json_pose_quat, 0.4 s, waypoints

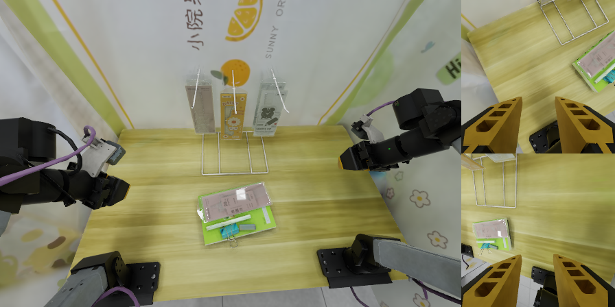R 220 -304 192, 22 32 -92, 9 -95 -30, 41. L 193 305 199, 42 -25 -87, -46 -89 4, 43. Camera -14 54 620, 56 -7 -83, -7 -100 3
{"right": {"position": [0.220, -0.304, 0.192], "rotation": [0.158, -0.980, -0.026, -0.117], "gripper": 0.041}, "left": {"position": [0.193, 0.305, 0.199], "rotation": [0.077, 0.941, -0.227, 0.240], "gripper": 0.043}}

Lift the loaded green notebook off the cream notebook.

{"right": {"position": [0.171, -0.206, 0.104], "rotation": [0.342, -0.938, -0.053, -0.030], "gripper": 0.040}, "left": {"position": [0.125, 0.214, 0.108], "rotation": [0.160, 0.828, -0.471, 0.258], "gripper": 0.042}}
